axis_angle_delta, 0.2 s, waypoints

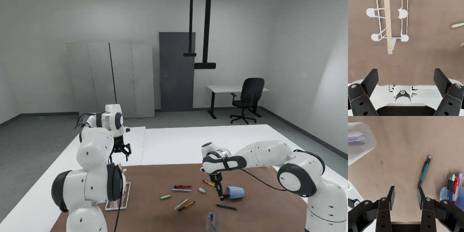R 427 -177 109, -27 -26 -92, 95 -19 -23, 43. L 513 436 337, -15 -3 -99, 5 -100 3, 88. Camera -411 180 976, 93 -7 -36, -7 -100 0

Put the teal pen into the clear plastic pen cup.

right position: 2.5 -0.7 -3.4; rotation: -0.91 -0.32 -0.26 15.4; gripper: 4.3
left gripper: 8.8
